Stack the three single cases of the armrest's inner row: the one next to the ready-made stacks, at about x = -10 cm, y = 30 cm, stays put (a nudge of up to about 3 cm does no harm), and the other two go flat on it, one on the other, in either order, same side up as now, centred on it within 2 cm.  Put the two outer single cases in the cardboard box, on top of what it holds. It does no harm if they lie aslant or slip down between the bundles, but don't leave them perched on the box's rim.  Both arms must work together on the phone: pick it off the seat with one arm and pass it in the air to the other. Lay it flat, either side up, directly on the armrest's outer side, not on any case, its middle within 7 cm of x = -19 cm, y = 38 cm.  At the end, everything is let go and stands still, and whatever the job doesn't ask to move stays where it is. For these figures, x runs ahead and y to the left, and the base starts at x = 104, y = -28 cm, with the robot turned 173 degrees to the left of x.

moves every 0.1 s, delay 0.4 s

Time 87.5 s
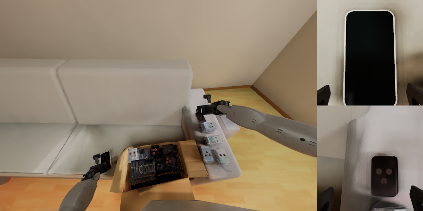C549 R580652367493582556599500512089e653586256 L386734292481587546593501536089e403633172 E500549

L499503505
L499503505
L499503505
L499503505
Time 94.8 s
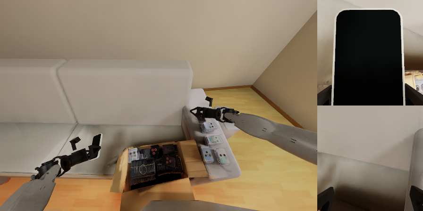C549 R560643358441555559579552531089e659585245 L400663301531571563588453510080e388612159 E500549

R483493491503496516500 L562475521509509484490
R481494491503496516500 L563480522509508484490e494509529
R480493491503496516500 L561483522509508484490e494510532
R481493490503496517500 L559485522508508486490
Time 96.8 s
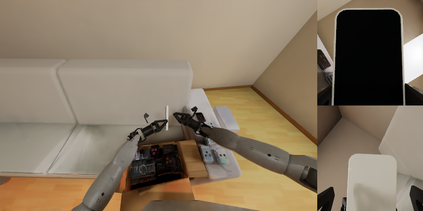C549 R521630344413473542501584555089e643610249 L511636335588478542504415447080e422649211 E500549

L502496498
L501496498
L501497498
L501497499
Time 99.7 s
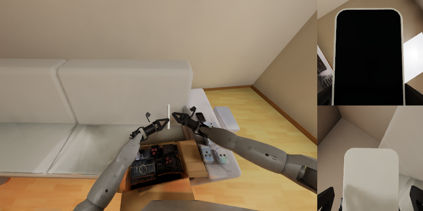C549 R519630344414473542501584555089e641611250 L513635336588476541502416446080e424649213 E500549

R492497502499500501500
R493496502
R493497501
R493497501
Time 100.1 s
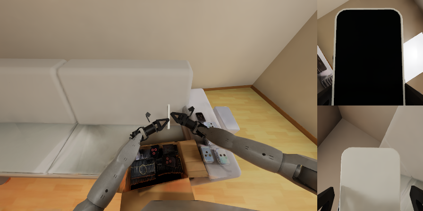C549 R517630345414473543501584555089e640612251 L513635336588476541502416446080e424649213 E500549

R494497501
R494497500
R493498500
R494498500
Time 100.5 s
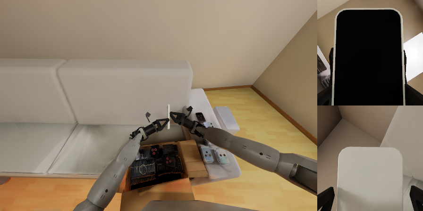C549 R514630345414473543500584554089e638613252 L513635336588475541502416446080e424649213 E500549

R493497500
R493497501
R494498501
R497498500
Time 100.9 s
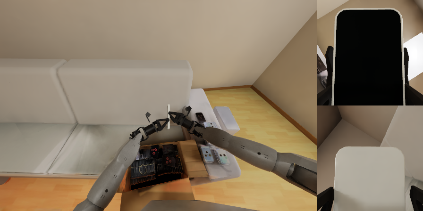C549 R512630345414473543500584554089e637614252 L513635336588475541502416446080e424649213 E500549

R499498500
hold
R500498500
R501498500
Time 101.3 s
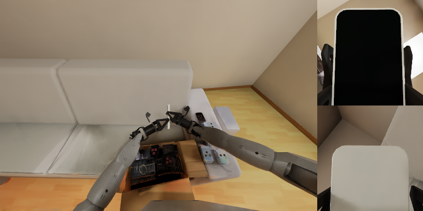C549 R510630345414472543500584554089e635615253 L513635336588475541502416446080e424649213 E500549

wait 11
R499498499
R499497498
R500497499500501500460
R500497500500501500460
R501499500500500500466
R501498501500500500466
R501498500500500500466
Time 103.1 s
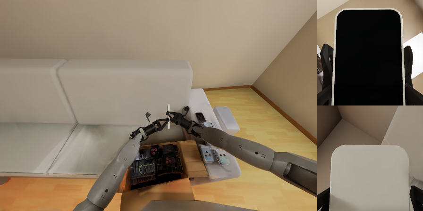C549 R509630345414472543500584554084e635615253 L513635336588476541502416446080e424649213 E500549

hold
hold
hold
hold
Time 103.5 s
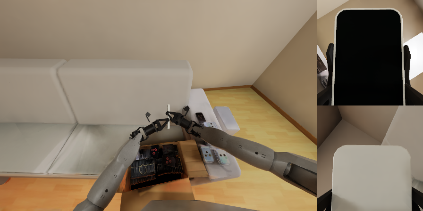C549 R509630345414472543500584554079e635615253 L513635336588476541502416446080e424649213 E500549

hold
L500499500500500500514
L500499500500500500511
L500498500500500500511
hold
R499498500
R499498500
R499498500
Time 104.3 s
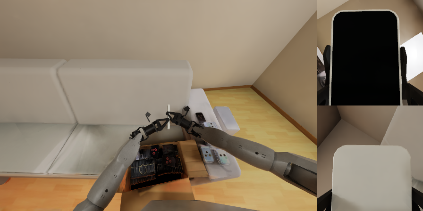C549 R509630345414473543501584554079e636615253 L513635336588475541501416446088e424649213 E500549

R509498500 L493500500
R518498500 L487500500
R539502508499502495490 L474500499
R555507516497504489490 L465500497
R561511529495506482490 L458503493
R558511539495507477490 L457505490
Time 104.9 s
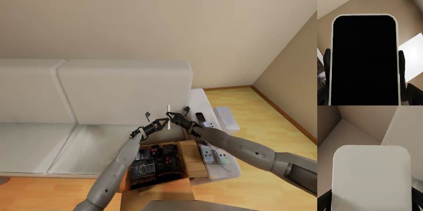C549 R510630345414472543500584554079e637614253 L512634336587474541501416446089e423649213 E500549

R553509544495507476490 L463504488
R549507542495507477490 L468505489
R549510540494507476490 L479503491e491494488
R550512540494507476490 L487503494e496496491
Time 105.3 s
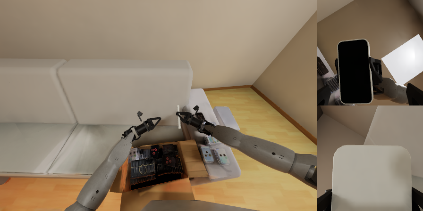C549 R530637351413492549519586547079e646606249 L498632336587473541500417445089e416646211 E500549

R551511541494507476490 L496502496
R550509542494507476490 L501502497
R550509542495506476490 L501502498
R548508543495506477490 L501501498
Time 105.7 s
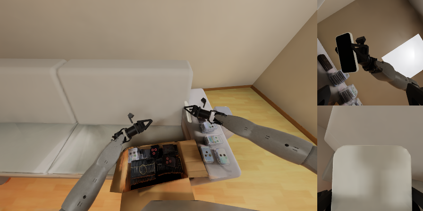C549 R549645366421527555551578536079e651596251 L486633333587474542501416445089e409643206 E500549

R545509543494507477490 L500501498
R543509542494506477490 L500501498
R542509542494506477490
R543509543494506477490
